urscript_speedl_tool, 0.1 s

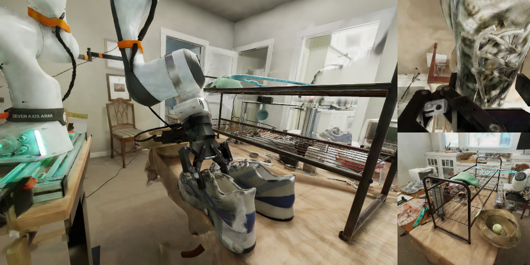R 51 202 361, 31 81 -49, 84 0 54, 75. Camera 275, 1 21 98, 100 -5 0

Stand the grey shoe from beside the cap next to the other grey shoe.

speedl(in_tool([0.000, 0.003, -0.001, 0.00, -0.03, 0.01]), a=5)
rq_move(0)
